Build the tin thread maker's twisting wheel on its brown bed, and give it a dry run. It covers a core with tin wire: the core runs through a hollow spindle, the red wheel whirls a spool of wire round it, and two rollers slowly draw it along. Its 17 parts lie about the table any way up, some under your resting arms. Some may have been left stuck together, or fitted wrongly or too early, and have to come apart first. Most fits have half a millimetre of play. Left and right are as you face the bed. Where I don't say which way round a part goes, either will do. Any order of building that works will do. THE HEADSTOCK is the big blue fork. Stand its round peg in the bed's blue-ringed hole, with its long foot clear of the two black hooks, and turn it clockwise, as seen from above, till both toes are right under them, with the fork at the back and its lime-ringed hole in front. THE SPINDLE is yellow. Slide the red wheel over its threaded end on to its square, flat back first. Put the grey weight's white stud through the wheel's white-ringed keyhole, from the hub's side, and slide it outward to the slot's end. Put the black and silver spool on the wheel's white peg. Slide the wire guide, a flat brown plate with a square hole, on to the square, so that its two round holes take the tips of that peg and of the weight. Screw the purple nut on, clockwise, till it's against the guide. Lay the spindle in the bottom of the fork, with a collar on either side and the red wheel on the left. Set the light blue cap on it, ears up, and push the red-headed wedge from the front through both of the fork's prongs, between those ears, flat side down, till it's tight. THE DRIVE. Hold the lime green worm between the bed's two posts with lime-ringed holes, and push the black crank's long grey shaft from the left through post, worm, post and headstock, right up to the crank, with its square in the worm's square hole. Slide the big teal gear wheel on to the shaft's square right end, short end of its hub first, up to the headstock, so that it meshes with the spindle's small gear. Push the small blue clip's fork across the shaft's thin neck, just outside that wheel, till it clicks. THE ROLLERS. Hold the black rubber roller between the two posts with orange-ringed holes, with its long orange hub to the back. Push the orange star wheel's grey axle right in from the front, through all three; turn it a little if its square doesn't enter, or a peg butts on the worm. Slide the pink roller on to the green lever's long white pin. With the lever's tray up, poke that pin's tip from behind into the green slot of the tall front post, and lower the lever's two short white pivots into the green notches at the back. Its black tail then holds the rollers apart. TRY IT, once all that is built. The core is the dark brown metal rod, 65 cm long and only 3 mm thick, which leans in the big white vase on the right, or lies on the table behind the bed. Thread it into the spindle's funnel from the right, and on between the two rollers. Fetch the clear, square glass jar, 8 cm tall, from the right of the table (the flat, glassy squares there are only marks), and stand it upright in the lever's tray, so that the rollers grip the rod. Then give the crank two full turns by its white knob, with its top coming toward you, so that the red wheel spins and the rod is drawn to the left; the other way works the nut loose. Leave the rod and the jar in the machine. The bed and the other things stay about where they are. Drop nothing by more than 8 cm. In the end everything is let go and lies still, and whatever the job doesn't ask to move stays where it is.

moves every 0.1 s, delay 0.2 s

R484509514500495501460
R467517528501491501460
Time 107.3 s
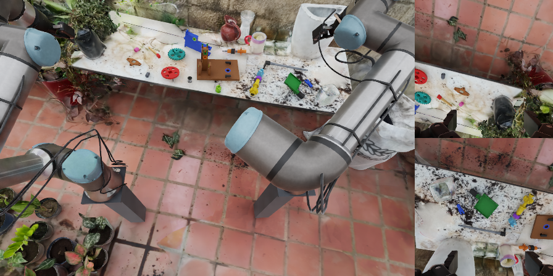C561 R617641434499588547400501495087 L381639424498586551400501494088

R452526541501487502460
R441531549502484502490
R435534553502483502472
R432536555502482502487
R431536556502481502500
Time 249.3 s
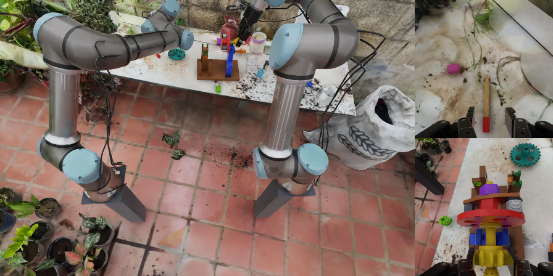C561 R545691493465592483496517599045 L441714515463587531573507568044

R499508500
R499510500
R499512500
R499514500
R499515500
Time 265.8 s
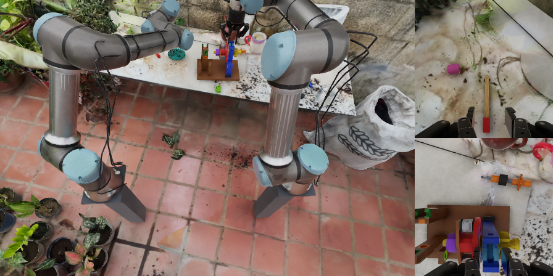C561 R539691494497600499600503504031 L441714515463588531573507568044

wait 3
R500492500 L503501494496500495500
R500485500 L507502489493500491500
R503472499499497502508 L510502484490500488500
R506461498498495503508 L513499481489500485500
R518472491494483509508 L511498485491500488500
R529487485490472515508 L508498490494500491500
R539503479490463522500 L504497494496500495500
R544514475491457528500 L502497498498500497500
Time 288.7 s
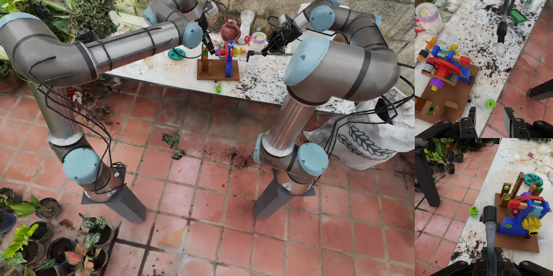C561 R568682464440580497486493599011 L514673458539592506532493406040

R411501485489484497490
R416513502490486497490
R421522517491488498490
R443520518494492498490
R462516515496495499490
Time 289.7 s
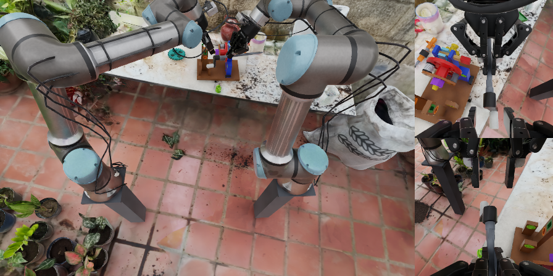C561 R533686463445580474467508594011 L514673458539592506532493406040

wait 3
L504509501
L508517501499500499500
L511524502
L512529501
L512530501
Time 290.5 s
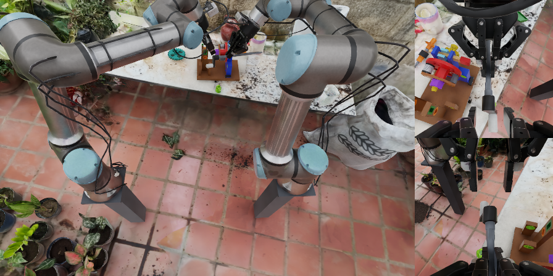C561 R532686463446580475467508594011 L515675458540592506532493406040

L512529501
L509522501
L506515500
L503509500500500499460
L501505500500500499460
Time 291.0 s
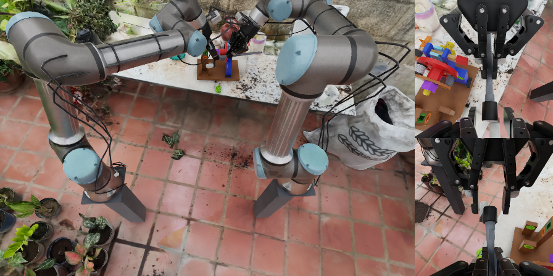C561 R532686463445580475468508594011 L519683459540591506532492406040

L501503500500500500460
L500502500
L500502500500499500476
L499502500500499500477
L499502500500499500477
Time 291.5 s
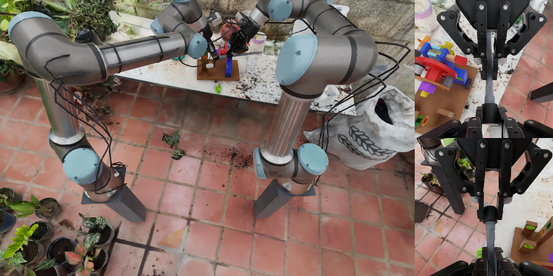C561 R533686463446580475468508594011 L520684459541591506532492406023

hold
hold
hold
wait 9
R499500500500500500514
R499500500500500500510
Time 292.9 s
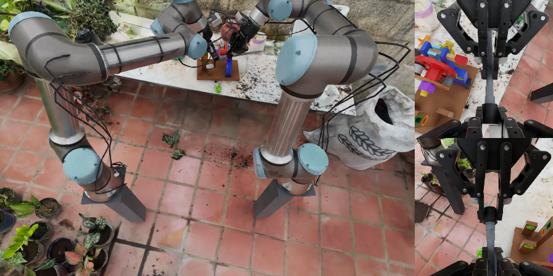C561 R533686463445580475468508594011 L519684459541591506533492406023

R499500500500500500510
R499500500500500500510
hold
hold
hold
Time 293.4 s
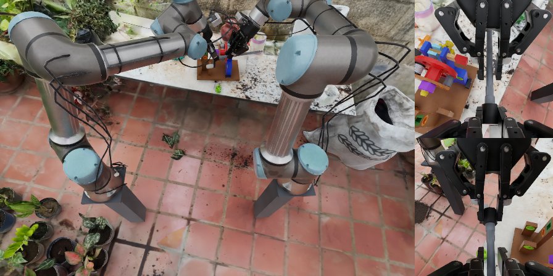C561 R532685463445580475468508594021 L519684459541591506533492406023

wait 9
R507490503
R513481507
R526466510
R536455513501500499500
R554457506503500494500 L488485503498498500490
R569462498506499488500 L475471506497495500490
R581469490508499483500 L471469507491482499490
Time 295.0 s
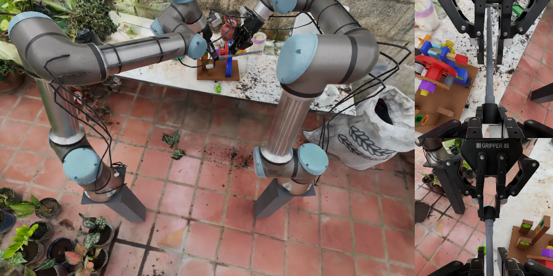C561 R539678466446580475468508594021 L519684459541591506533492406023

R589474484509500480500 L471470507486469498490
R590479481511502478531 L474477506481458498490
R589483479511503478531 L476482506478451498490
R555504479515517483531 L477486506476448498490
R521524480519529488531 L477488506475446498490
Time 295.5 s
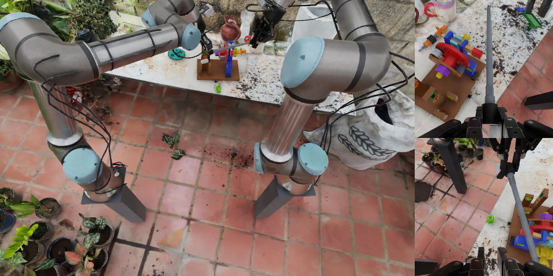C561 R563670463462591483469505595021 L511676461540591505556480420023

R488542481523540496517 L477489506475445498490
R466553481525547503500 L476490506475445498490
R450558482526549511500 L475491506475445498490
R441560481527549518500 L475491506475445498490
R435560481526547525500 L474492506475445498490
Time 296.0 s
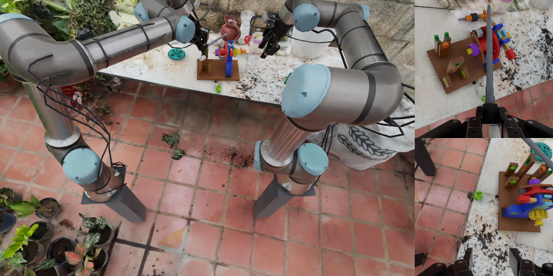C561 R565679458469594515504485599052 L504673462539592504588464470023

R433559482526543530500 L474493507475445498490
R446545484520533526500 L480495505482458498490
R447545483519529530500 L479495505482458499490
R458536484515522526500 L485497504487470499490
R459537485514520527500 L482498504485466499490
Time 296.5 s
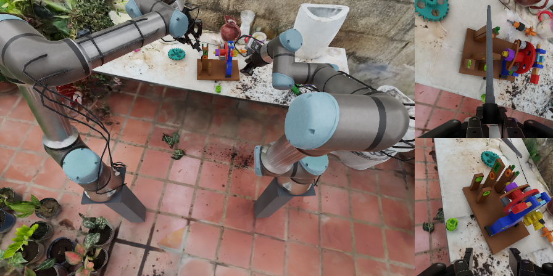C561 R548696455463578551549469582051 L497671464540592503588461528023

R466530485512516524500 L486499503488475499490
R469535485512515527500 L483499504485468499490
R475532483510512525500 L487499503489476499490
R477537483510511527500 L483499504486468499490
R481534481509509526500 L487499503489476499490
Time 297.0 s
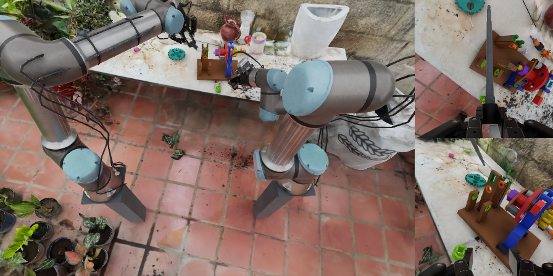C561 R537707451456558568571475566051 L492671465540592503574467559023

R487540479509508529500 L483500503486469499490
R492537477508506527500 L487500503489476500490
R497544474508505530500 L483500503486469500490
R500539475507504526500 L487500503489476500490
R501530480505502520500 L482501504486468499490
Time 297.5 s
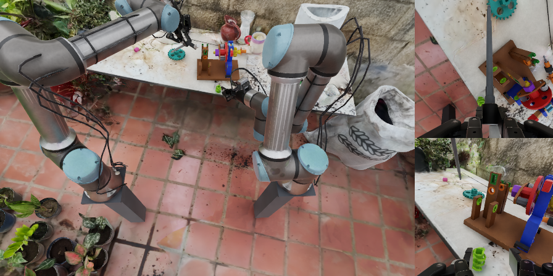C561 R533718447449538577581491558051 L488671466540592502553475581023

R501519485503501513500 L479501505483462499490
R501511490502501507500 L475502506480455499490
R501505495501500503500 L472503506477450499490
R501502498 L470504506476447499490
L469505506475446499490
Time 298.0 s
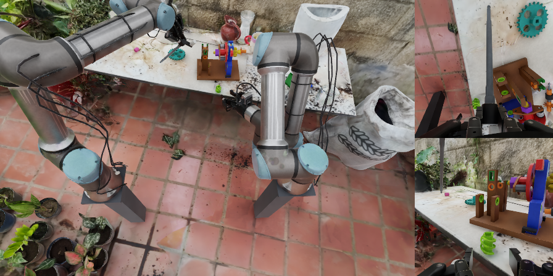C561 R533725442445526579582502557051 L482671467540592502518490598023

L469506507475445499490
L469507507475445499490
L469507507475445499490
L469508507475445499490
L469509507475445499490
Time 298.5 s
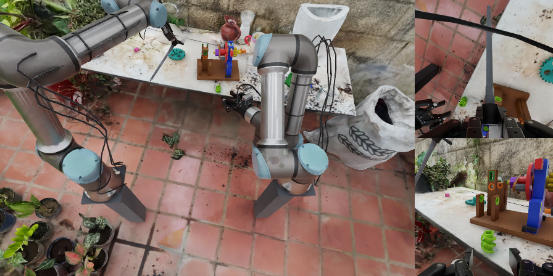C561 R533726441444526579582503557051 L472673469540592501462516591023

L470510507474445499490
L470511506474445499490
L470512506474445499490
L471514506474445499490
L471516507474445499490
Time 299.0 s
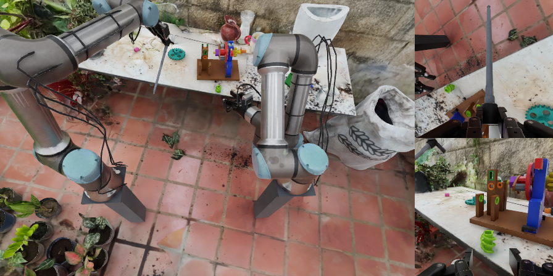C561 R533726442445526579582503557051 L463675471541591500421536549023

L472517507474445499490
L472518507474445499490
L472519507474445499490
L473519507473445499490
L474520506473446499490
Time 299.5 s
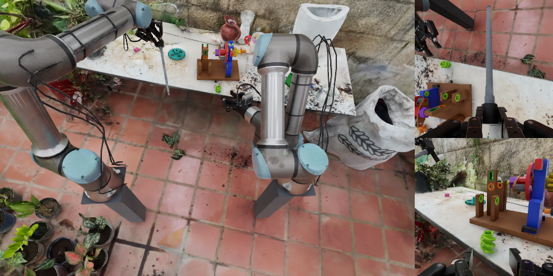C561 R533725442445526579582503557051 L455679473542591500410542488023

L474521506473446499490
L475523506473446500490
L476524506473446500490
L477525506473445500490
L477525506473445499490
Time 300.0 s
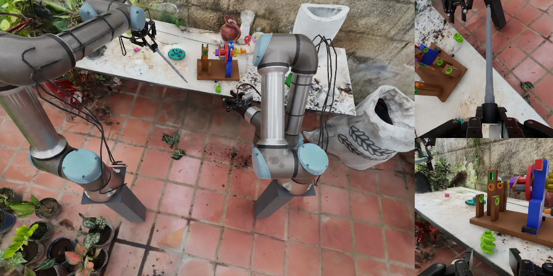C561 R533725442445526579582502557051 L447685475544590499434531431023

L478527505473445499490
L479527505473446499490
L475540506477455499490
L471553507481464499490
L475561507487477500490
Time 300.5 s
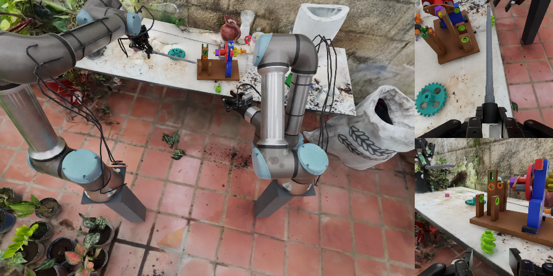C561 R533725441445526579582503557051 L440693476545589499484507402023

L481565506492486500490
L494554504496493500490
L506543503498496500490
L508528501
L508517501
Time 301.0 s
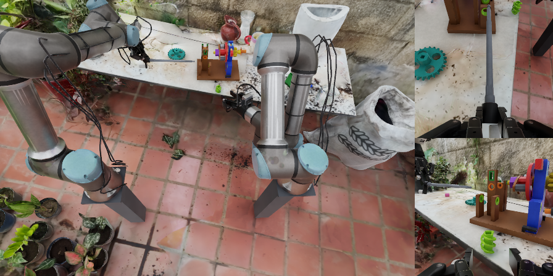C561 R533725441445526579582503557051 L435709478546589499503497400023

L505510500
L503506500
L502504500
L501503500
L500503500
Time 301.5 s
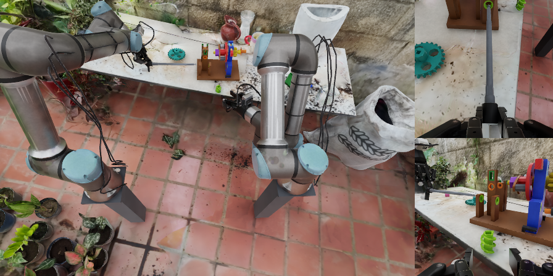C561 R533725441445526579582503557051 L437713478546589499504497400023

hold
hold
hold
hold
hold
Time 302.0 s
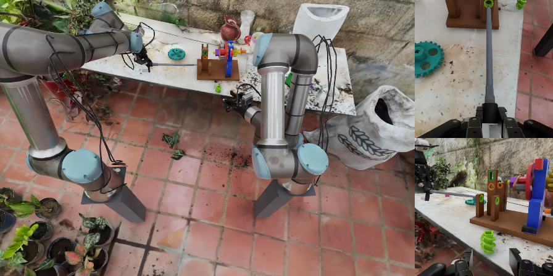C561 R533725441445526579582503557051 L437714478546589499504497400023

hold
R493504509501500501500
R486507518
R481509525
R477510530501499502500
R477509530
R478508530
R482506524
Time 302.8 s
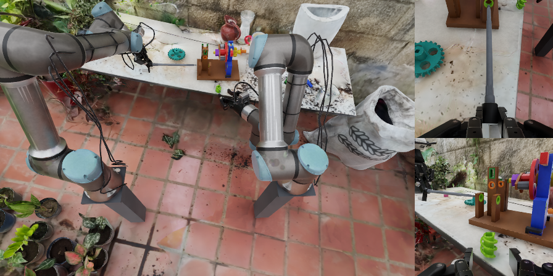C561 R529728448444525579582503557051 L437714478546589499504497400023

R486505519
R491503512
R494501507
R497500504501500500460
R498499502501500500460
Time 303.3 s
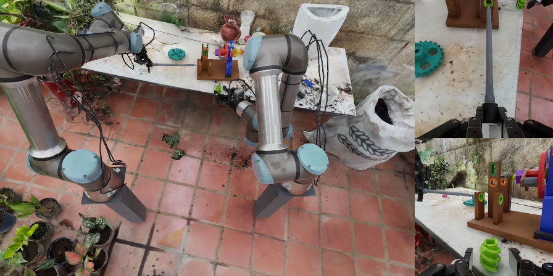C561 R524730454444524579582504557051 L437714478546589499504496400023

R499499501501500500460
hold
R499499500500500500462
R499500500500500500470
R500500500500500500470
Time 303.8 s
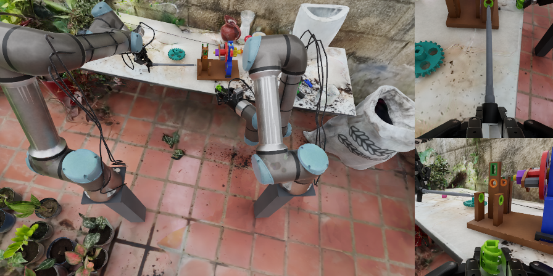C561 R524730454444523579582503557030 L437714478546589499504497400023

R500500500500500500470
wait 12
R500488500 L501500500496500500490
R500476500 L501500501491500500490
R495469505500503489490 L501500501487500500490
R490467511500506477490 L500501501484500500490
R484470516500508464490 L500501501483500501490
R481473519501509454490 L500501501482500501490
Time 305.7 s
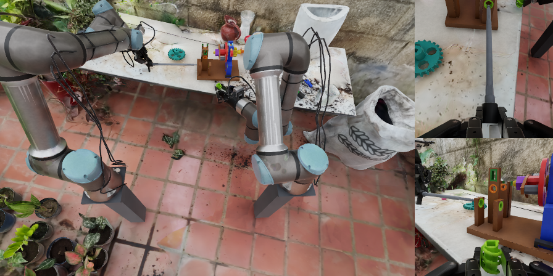C561 R523725455446526580583500556030 L437713478546589492504489401023

R479476519501507448490 L500501500486500501490
R479477519501505444490 L500501500491500500490
R479477518500503442490 L500501500495500500490
R479477518500501442490
R480477518500499441490
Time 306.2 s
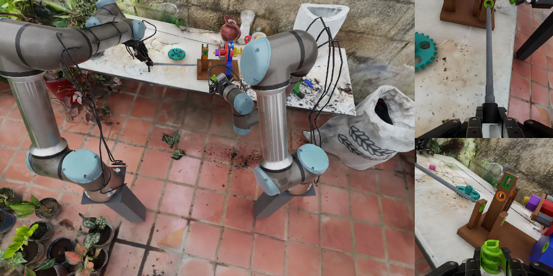C561 R518718462471546584577459549030 L437713479545587480504476403023

R480477518499498442490 L499502500
R481477518499497442490 L499502500
R481478518499496442490
R482483517500496447490
R484490517500495452490
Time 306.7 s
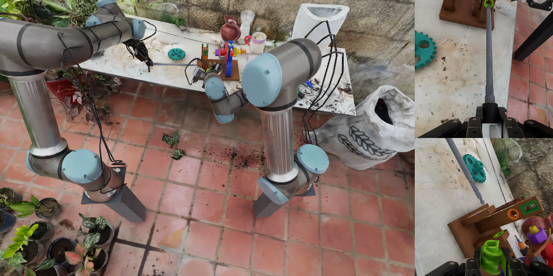C561 R512712468502555584539422550030 L437713479545587479504474403023

R488502515500496466490
R491511514500497478490
R494512510499499487490
R496511507499499494490
R497507504500500497490
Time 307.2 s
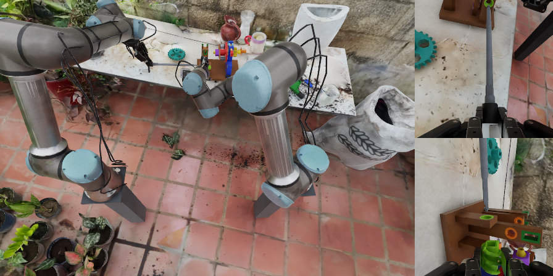C561 R509711473520550584504414550030 L437714479545587479504474403023

R498504502
R499503500
R499501500
hold
hold
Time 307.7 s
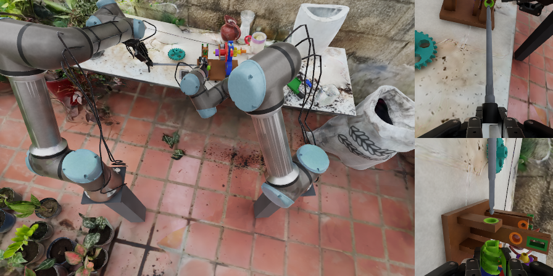C561 R508713474521550584502414550030 L437714479545587479504475403023

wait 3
R498502502
R495503504499500499490
R495504506
R496504506
R498503506
R499503505
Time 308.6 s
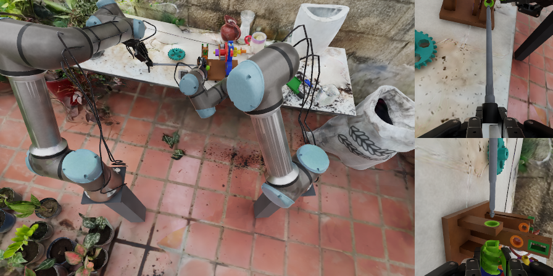C561 R507713475521550584502414551030 L437714479545587479504475403023

R500503505
R501503506
R501504508
R501505511
R500505513
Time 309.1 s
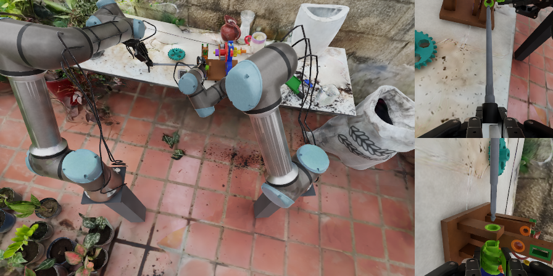C561 R506714476521550584501414551030 L437714479545587479504475403023

R500506514
R500506513
R500505512
R500504509
R500503508
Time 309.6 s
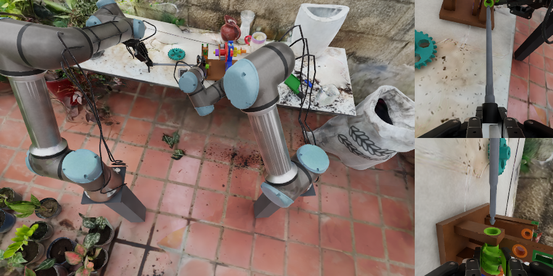C561 R506716480522550584501414551030 L437714479545587479504475403023

R500502505
R500502504
R500501502
hold
hold
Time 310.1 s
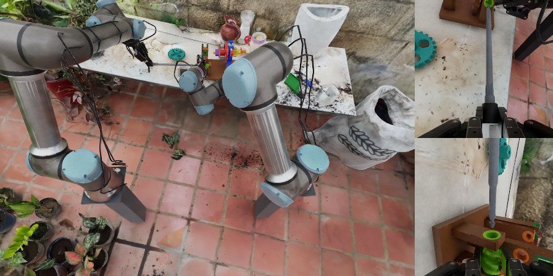C561 R506716481522550584501414551030 L437714479545587479504475403023

hold
L504500500
R500501502 L508500501502501500490
R501501502 L512500501
R501501502 L515500501
L512501500
L508501500
L505501500
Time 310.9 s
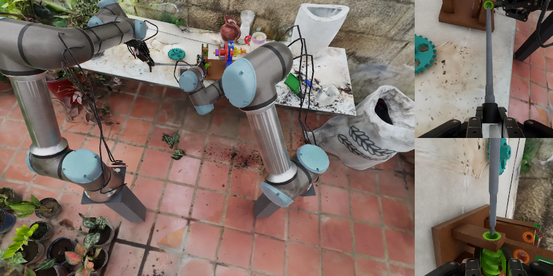C561 R506717482521550584501414551030 L440714479545587480504476403023

L502500500
hold
hold
hold
hold
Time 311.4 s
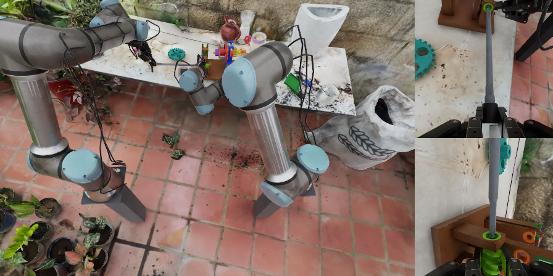C561 R506717482521550584501414551030 L441714479545587480504476403023

hold
L502500500
L505500500
L507500500
L509501500
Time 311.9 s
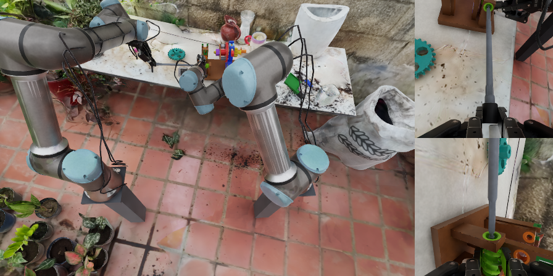C561 R506717482521550584501414551030 L442714479545587480504476403023

L511501500
L513501500
L514501500
L515502500
L516502500
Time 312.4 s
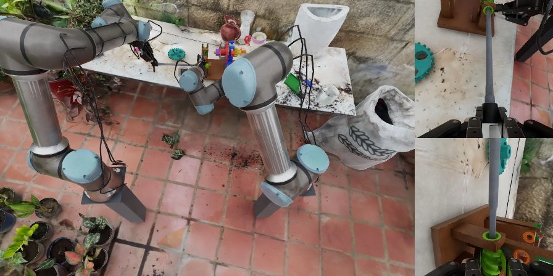C561 R506717482521550584501414551030 L445713479545587481504477403023

L517502500
L517502501
L517502501
L517502501
L517502501
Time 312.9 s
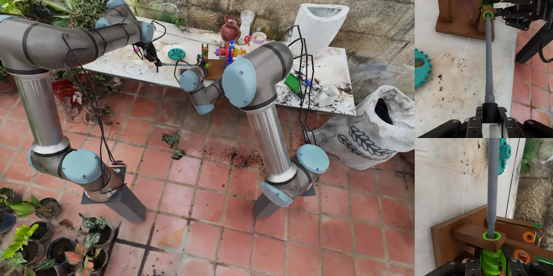C561 R506717482521550584501414551030 L449714479545587481504476403023

L516502501
L516501501
L514501501
L513501501
L512501501
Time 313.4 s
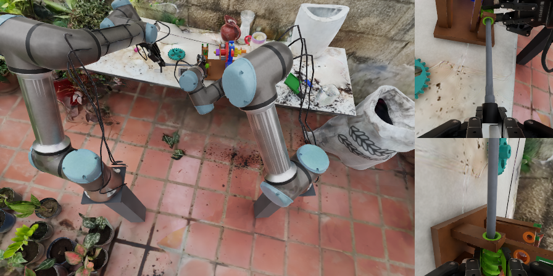C561 R506717482521550584501414551030 L454714479545587481504476403023

L513501501
L514501501
L515502501
L517502501
L519501501
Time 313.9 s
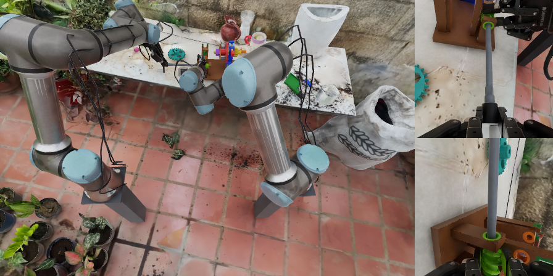C561 R507717482522550584501414551030 L457714479545587481504476403023

L519501501
L518501501
L518501501
L517501501
L516501501
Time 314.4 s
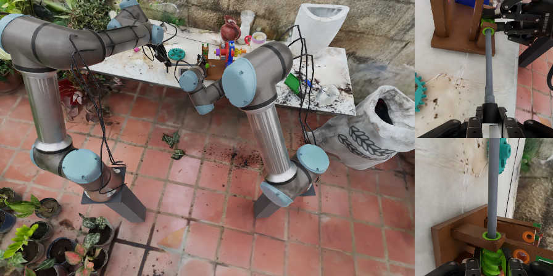C561 R507717482522550584501414551030 L462714479545587481504476403023

L514501501
L514501501
L514501501
L515501501
L516501501
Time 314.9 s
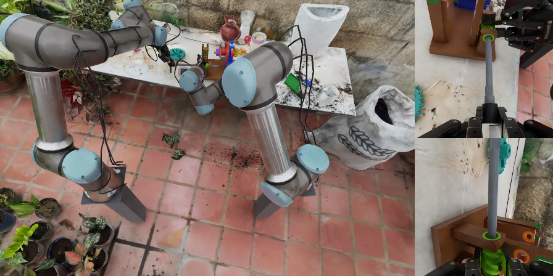C561 R507717482522550584501414551030 L466714480545587481504476403023

L517501501
L500500500
L500500500
L497500500
L497500500
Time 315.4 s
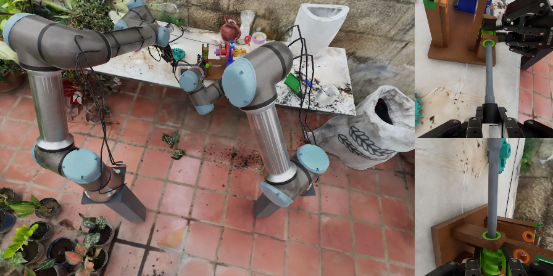C561 R507717482522550584501414551030 L469715480545587481504476403023

L497501500
L497501500
L497501500
L497501500
L497502501
L499502501
L501502501
L504502501
L506502501
L507502501
L509502501
L510502501
